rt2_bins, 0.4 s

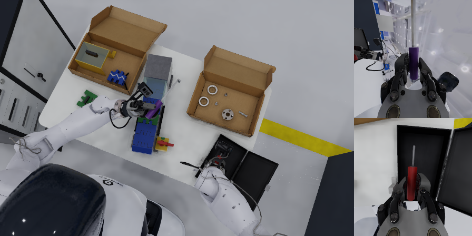R 357 -307 75, 47 -7 -88, -14 -99 0, 22. L 432 -5 290, 20 -86 46, 11 49 86, 24. Camera 174 -186 1321, 24 9 -97, 36 -93 1

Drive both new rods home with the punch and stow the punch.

0 128 128 128 128 128 128 237 128 128 128 128 128 128 239
